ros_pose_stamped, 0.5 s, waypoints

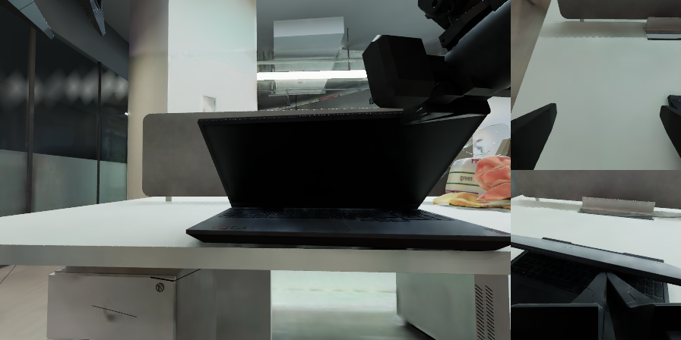R 277 -175 150, 93 25 -29, 26 -97 0, 0. L 355 302 320, 78 -2 -63, -2 -100 1, 86. Camera -49 -17 77, 100 7 4, 7 -100 -1
right_pose: {position: {x: 0.2774, y: -0.1753, z: 0.1504}, orientation: {x: -0.795, y: -0.107, z: -0.592, w: 0.077}}
right_gripper: {position: 0.0000}
left_pose: {position: {x: 0.3548, y: 0.3022, z: 0.3202}, orientation: {x: 0.903, y: -0.008, z: 0.430, w: 0.010}}
left_gripper: {position: 0.0860}

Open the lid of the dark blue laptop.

right_pose: {position: {x: 0.3838, y: -0.1819, z: 0.2364}, orientation: {x: -0.779, y: -0.040, z: -0.626, w: 0.026}}
left_pose: {position: {x: 0.3548, y: 0.3022, z: 0.3203}, orientation: {x: 0.903, y: -0.008, z: 0.430, w: 0.010}}
